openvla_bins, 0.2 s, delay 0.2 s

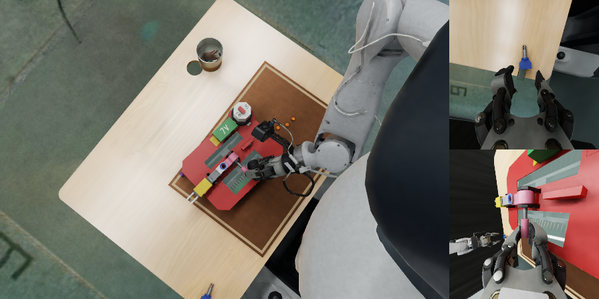R 66 63 1026, -81 24 53, 45 -33 83, 15. L -63 429 1001, 23 -39 89, 92 40 -7, 39. Camera 1109, 0 -17 -98

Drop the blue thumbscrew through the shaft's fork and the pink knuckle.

128 128 128 128 128 128 0 128 128 128 128 128 128 82
